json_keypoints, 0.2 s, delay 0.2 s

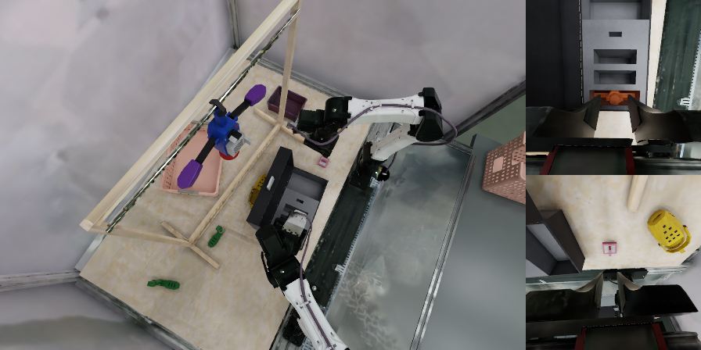R 174 -236 112, 1 -2 -100, 0 -100 2, 30. L 172 95 82, 5 -71 -71, -100 -7 1, 55. Camera 206 209 1007, 14 -27 -95, -89 -46 0
{"right": {"points": [172.6, -233.4, 231.8, 173.8, -210.7, 111.4, 173.7, -260.5, 112.3]}, "left": {"points": [166.9, 179.6, 166.8, 134.9, 92.0, 82.4, 209.9, 97.4, 81.8]}}

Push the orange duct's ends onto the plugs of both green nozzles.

{"right": {"points": [172.4, -233.5, 231.9, 173.8, -210.8, 111.5, 173.7, -260.6, 112.4]}, "left": {"points": [165.7, 179.5, 162.8, 133.5, 92.0, 78.3, 209.1, 97.5, 77.8]}}
